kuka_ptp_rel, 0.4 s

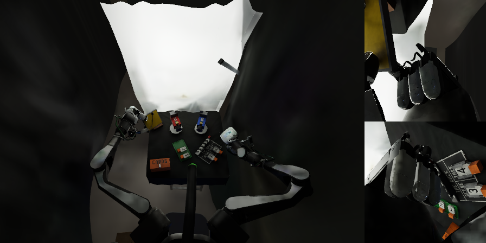R joints -35 -39 45 -127 -17 44, 424 -270 91, 0 1 -100, -92 -40 0, 97, tips 26 133 65, 32 7 74, 21 72 4, 37 72 -9, 51 70 -22. L joints 6 -61 92 36 43 -35, 582 273 144, 40 -82 -42, 73 56 -39, 10, tips 28 -90 79, 26 -53 80, 14 -73 20, 29 -74 7, 44 -78 -6. Camera -118 18 1182, 54 2 -84, 1 -100 -1

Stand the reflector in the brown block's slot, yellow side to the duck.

L: PTP_REL {A1 0.81, A2 -2.09, A3 0.58, A4 5.45, A5 -1.94, A6 -1.75}
L: GRIP(0.0)
